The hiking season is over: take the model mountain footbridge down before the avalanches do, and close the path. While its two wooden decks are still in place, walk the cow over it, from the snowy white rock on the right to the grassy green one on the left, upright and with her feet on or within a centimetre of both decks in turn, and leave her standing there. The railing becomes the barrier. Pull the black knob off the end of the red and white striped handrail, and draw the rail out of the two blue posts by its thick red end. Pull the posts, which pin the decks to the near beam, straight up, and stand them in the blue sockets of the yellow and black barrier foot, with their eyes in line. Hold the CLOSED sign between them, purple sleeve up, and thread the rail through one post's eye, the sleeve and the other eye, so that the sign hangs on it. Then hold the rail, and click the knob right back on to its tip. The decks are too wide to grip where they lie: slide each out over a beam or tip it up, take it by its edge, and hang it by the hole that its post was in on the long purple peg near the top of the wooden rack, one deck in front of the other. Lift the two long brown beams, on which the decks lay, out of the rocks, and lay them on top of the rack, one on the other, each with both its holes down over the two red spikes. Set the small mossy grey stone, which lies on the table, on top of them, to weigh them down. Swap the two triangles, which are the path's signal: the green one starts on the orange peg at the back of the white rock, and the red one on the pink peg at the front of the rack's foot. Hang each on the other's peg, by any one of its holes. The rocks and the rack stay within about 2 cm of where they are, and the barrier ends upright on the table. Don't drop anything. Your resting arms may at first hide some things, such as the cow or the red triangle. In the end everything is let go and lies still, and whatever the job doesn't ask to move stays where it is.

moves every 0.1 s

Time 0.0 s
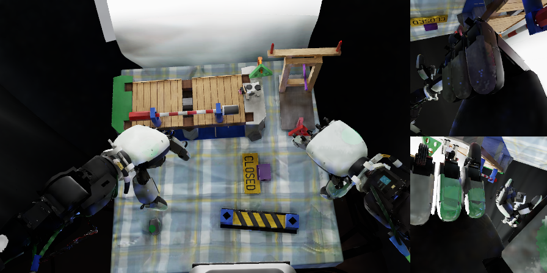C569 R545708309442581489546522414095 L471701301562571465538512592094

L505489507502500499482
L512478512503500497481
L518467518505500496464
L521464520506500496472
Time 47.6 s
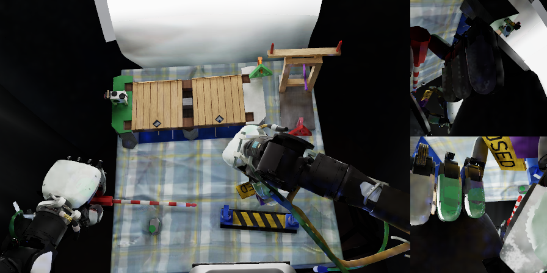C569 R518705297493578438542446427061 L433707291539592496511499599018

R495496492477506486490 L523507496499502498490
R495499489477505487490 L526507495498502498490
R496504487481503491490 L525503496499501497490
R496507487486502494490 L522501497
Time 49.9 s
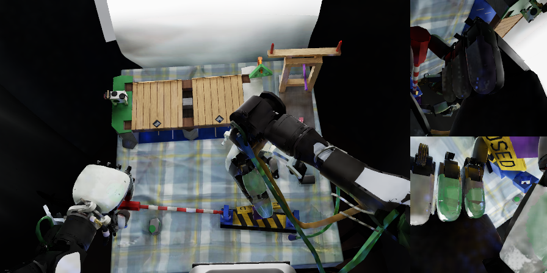C569 R516710288483537409517410460061 L446709289541591494514500599018

R501505498492510499490 L508499500
R501504499494508499490 L507499500
R502505499494509499490 L508499500
R501505498492511499490 L508499500
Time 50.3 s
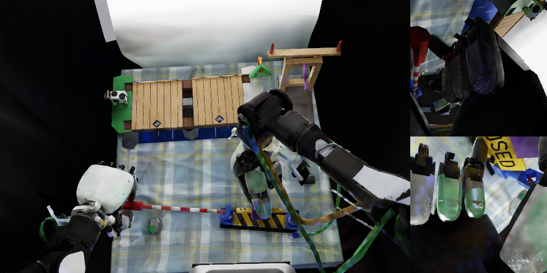C569 R516711287471528409512406467061 L448709289541591494514500599018

R502504499494508499490 L508499500
R502503500497504499490 L506500500
L504500500
hold
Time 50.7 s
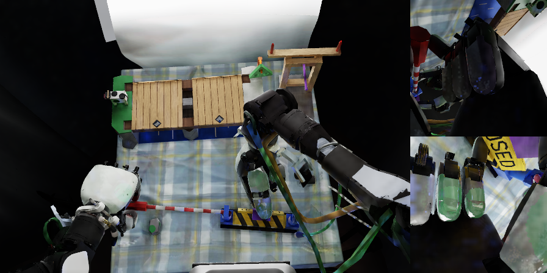C569 R517712287467525409509405471061 L450709289541591494515500599018

hold
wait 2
L508500500
L517500499
L526499497
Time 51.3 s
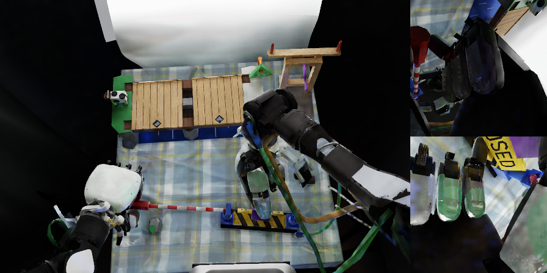C569 R517712287467525409509405471061 L452709289540592495513500599018

L529499497
L524499498
L518499498
L513499499
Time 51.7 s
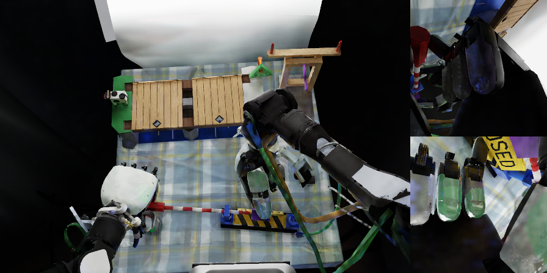C569 R517712287467525409509405471061 L460709288541591494514500599018

L512500499
L520500499
L527500498
L523499498
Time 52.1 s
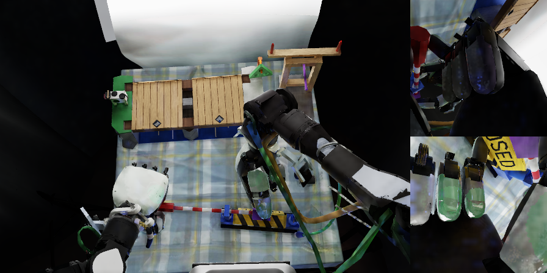C569 R517712287466525409509405471061 L466709287540591494514500599018

L522499498
L519499498
L520499498
L515499499
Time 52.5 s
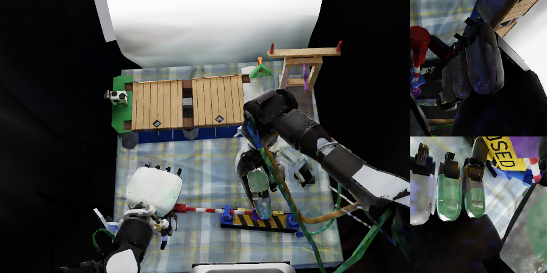C569 R517712287466525409509405471061 L472709287541591494514500599018

L512500499
L510500500
L511500500
L510500500
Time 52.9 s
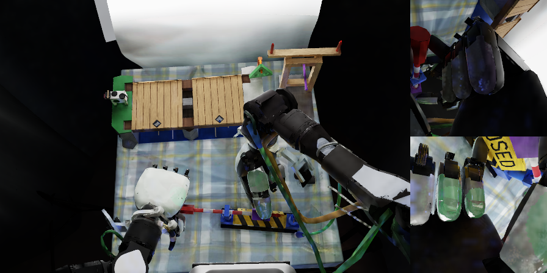C569 R517712287466525409509405471061 L475709286541591494514500599018

L510499500
L509500500
L508500500
L505500500
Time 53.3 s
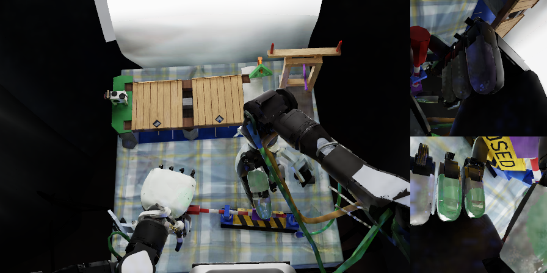C569 R517712287466525409509405471061 L478709286542591494514500599018

L502500500
hold
hold
L501500501500500501490
L503500501
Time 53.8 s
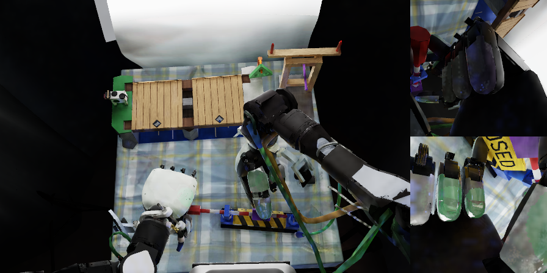C569 R517712287466525409509405471061 L478709286541591494514500599018

L506500501500500501490
L506500501
L508500500
L508500500
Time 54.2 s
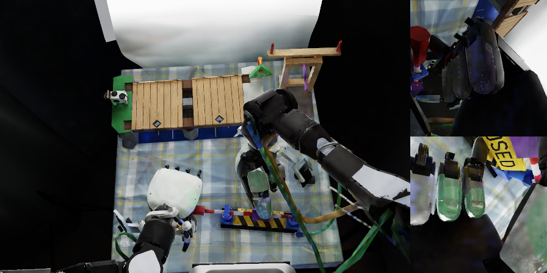C569 R517712287467525409509405471061 L481709286540591494514500599018

L509500500
L510500500
L512500500
L514500500
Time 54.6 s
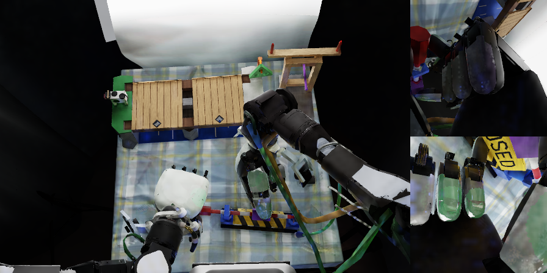C569 R517712287467525409509405471061 L484709285540591494514501599018

L513500500
L509500500
L507500500
L507500500
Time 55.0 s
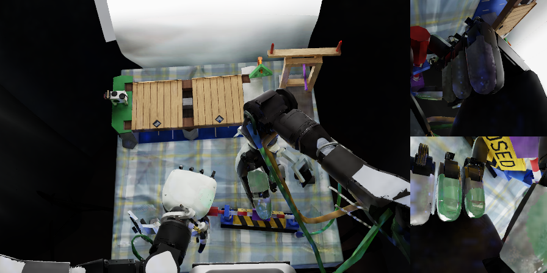C569 R517712287467525409509405471061 L488709285540591494515500599018

L508500500
L509500500
L508500500
R500500500500500500521 L505500500
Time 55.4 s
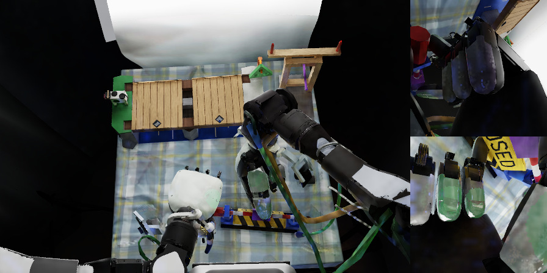C569 R517712287467525409509405471061 L490709285540591494515500599018

R500500500500500500521
R500500500500500500517
R500500500500500500511
R500500500500500500507
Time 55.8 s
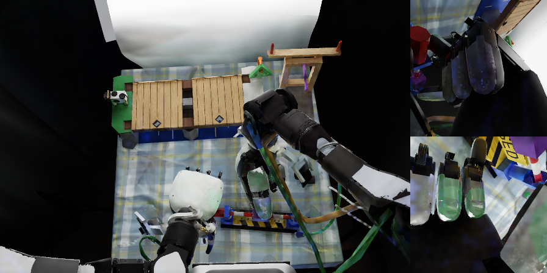C569 R517712287467524409509405471071 L491709285540591493515501599018

R500500500500500500506
R500500500500500500505
R500500500500500500505
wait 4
R504496513
R508492527501500501500
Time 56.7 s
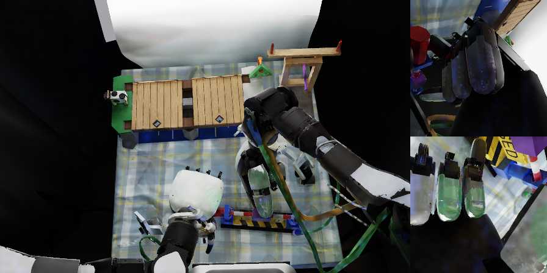C569 R518711289468524408510405472073 L491709285540591493514501599018

R511488532507501499496
R512485530511503497500
R512483519517503496485
R512482510522504495486
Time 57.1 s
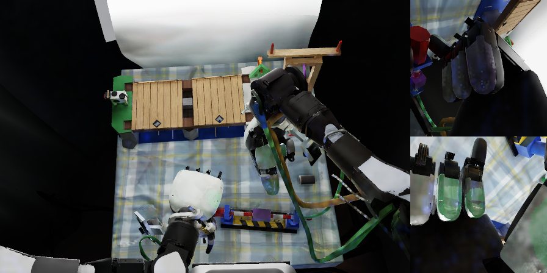C569 R522706300465543417502411454066 L491709285540591493514501599018

R514485503526503498478
R514489501527504502484
R517494500527506503491
R518497500527507503500
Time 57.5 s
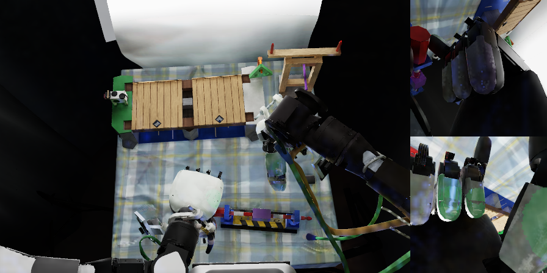C569 R526702302458570443495435424048 L491709285540591493514501599018

R519500499527507503500
R518502498527507503500
R518505496523505503500
R518506496520503503500
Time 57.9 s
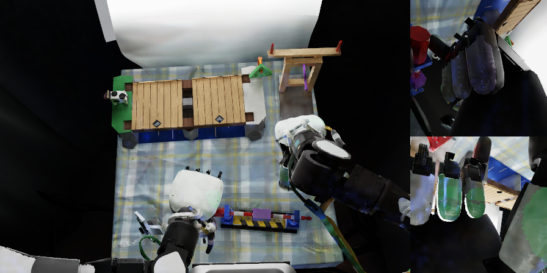C569 R532703304450583477487466407048 L491709285540591493514501599018

R519507498519500504500
R521509499517498505500
R522512499515498505500
R523514500514497503500
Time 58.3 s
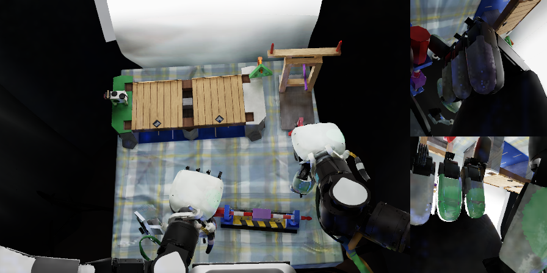C569 R537707306442582499489491401048 L491709285540591493514501599018

R523520500511495501500
R522525500508493499500
R519526500503493497500
R515523501500494496500
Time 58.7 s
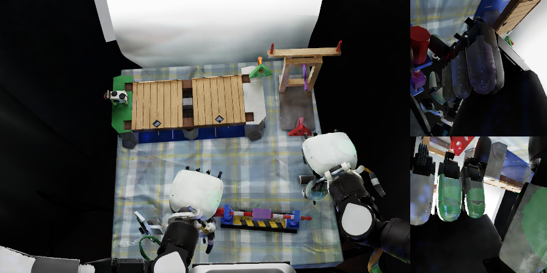C569 R544715306442581502498500400048 L491709285540591493514501599018

R510516502499496498500
R506512502499496499500
R504507501
R503503501
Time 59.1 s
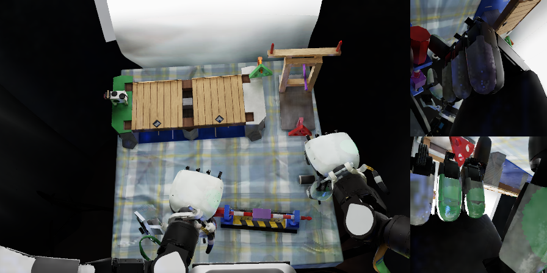C569 R546718306442582499502500400048 L491709285540591493514501599018

hold
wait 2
R501509500
R501517500
R501520500500501499500
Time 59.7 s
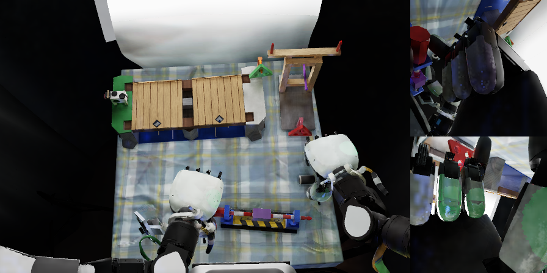C569 R546722306442581499502500400048 L491709285540591493514501599018

R500519500
R500514500
R500511499
R500505500500500499460
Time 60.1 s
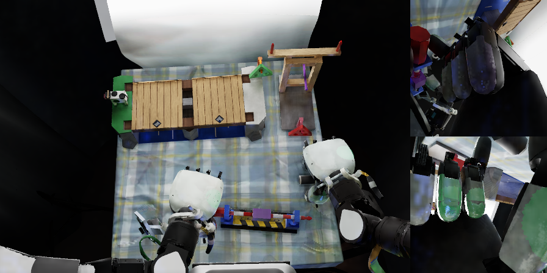C569 R546727306442582499501500400041 L491709285540591493514501599018

R500502500500500499460
R500500500500500500469
R501500500500500500487
R501500501500500500487
R501500501500500500487
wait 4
R500487499
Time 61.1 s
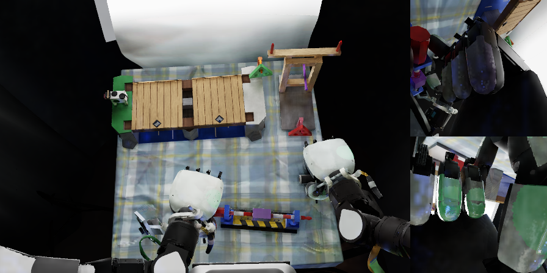C569 R546727306443582499501499400017 L491709285540591493514501599018

R500473499
R502471493496504499490
R505475489493508498490
R504482484490509498490
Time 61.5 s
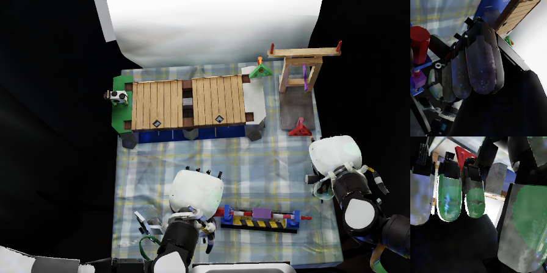C569 R549719303447584496494491401017 L491709285540591493514501599018

R503487482490509498490
R504490482488509499490
R506491483486508499490
R506490484485506501490
